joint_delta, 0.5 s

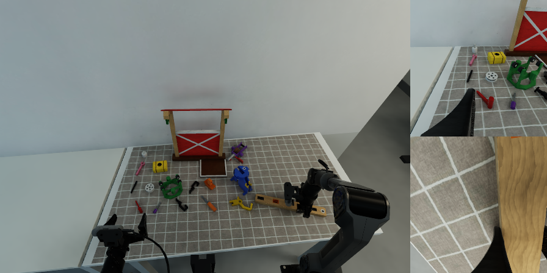R joints -13 100 -46 1 41 -86, 249 -378 17, 0 0 -100, 96 -29 0, 36. L joints 1 0 0 -10 21 2, 192 296 149, 96 -7 -28, -5 -100 7, 100. Camera -101 43 889, 67 -4 -75, -6 -100 0

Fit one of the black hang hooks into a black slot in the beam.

R500490491500519500512
